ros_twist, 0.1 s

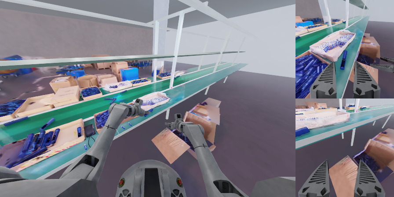R 502 -222 -54, 75 3 -66, 2 -100 -2, 119. L 528 46 84, 71 -36 -60, -45 -89 0, 79. Base. Camera -120 26 597, 87 0 -50, 0 -100 0

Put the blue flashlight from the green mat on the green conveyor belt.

right_twist: {linear: {x: 0.000, y: 0.000, z: 0.000}, angular: {x: 0.00, y: 0.00, z: 0.00}}
right_gripper: {position: 0.119}
left_twist: {linear: {x: 0.000, y: 0.000, z: 0.000}, angular: {x: 0.00, y: 0.00, z: 0.00}}
left_gripper: {position: 0.080}
cmd_vel: {linear: {x: 0.015, y: 0.048}, angular: {z: -0.09}}
